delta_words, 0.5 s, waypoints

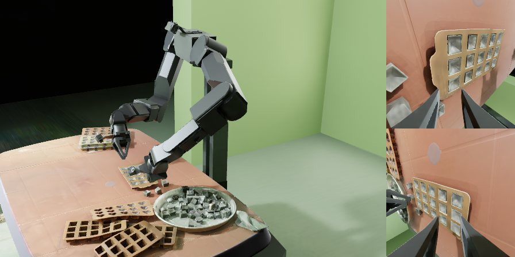R -291 744 1706, 23 75 -62, -32 66 67, 30. L -163 762 1534, -27 77 57, -32 -63 71, 29. Base. Camera 810, 0 34 94, 100 0 0

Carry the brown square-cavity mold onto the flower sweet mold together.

R left 1 down 6 away 2 tipaway 1 close 1 L left 3 up 3 near 1 tipaway 0 close 1 B500500500
